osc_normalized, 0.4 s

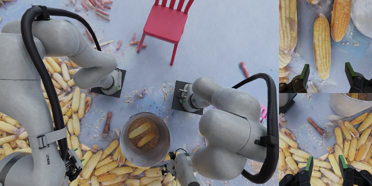R 438 -297 461, -25 13 -96, 66 75 -7, 58. L 441 249 103, -9 -9 -99, -90 -42 12, 78. Camera 212 -40 1145, -20 -4 -98, -21 98 0

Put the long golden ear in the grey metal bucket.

[0.010, -0.030, 0.000, 0.008, 0.003, -0.002, -0.28, -0.006, -0.009, -0.023, 0.001, 0.004, -0.009, -0.71]
